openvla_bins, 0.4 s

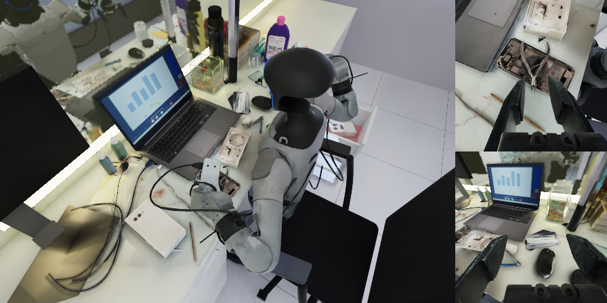R 175 -287 887, -94 6 32, 17 -75 64, 82. L -40 104 767, 12 -8 99, 99 10 -11, 29. Camera 724, 0 -60 -80

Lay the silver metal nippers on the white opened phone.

128 128 128 128 128 128 255 125 115 100 138 133 127 154
